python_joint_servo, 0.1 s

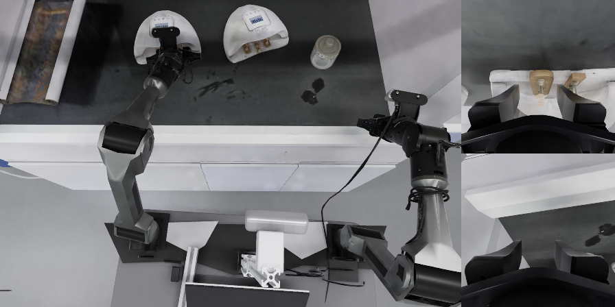R joints -8 68 -57 0 52 1, 292 -342 128, 52 -8 -85, 16 99 0, 39. L joints -10 118 -89 32 26 -43, 554 250 40, 71 11 -70, -14 99 1, 53. Camera -44 40 852, 31 2 -95, 5 -100 0
right.servo_j([-0.135, 1.193, -0.986, 0.000, 0.911, 0.010])
right.gripper.move(0.039)
left.servo_j([-0.166, 2.063, -1.550, 0.564, 0.449, -0.744])
left.gripper.move(0.053)

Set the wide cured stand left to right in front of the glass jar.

left.servo_j([-0.155, 2.100, -1.569, 0.577, 0.429, -0.764])
left.gripper.move(0.054)
